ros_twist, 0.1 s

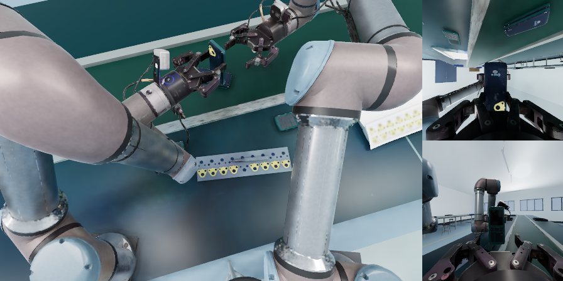R 570 -12 204, -69 72 0, 72 69 0, 87. L 521 41 243, 69 -72 0, 72 69 0, 57. Camera 74 -1 748, 39 6 -92, 8 -100 -3

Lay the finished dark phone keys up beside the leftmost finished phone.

right_twist: {linear: {x: -0.002, y: 0.000, z: -0.011}, angular: {x: 0.00, y: 0.00, z: 0.00}}
right_gripper: {position: 0.088}
left_twist: {linear: {x: 0.000, y: 0.000, z: 0.000}, angular: {x: 0.00, y: 0.00, z: 0.00}}
left_gripper: {position: 0.022}
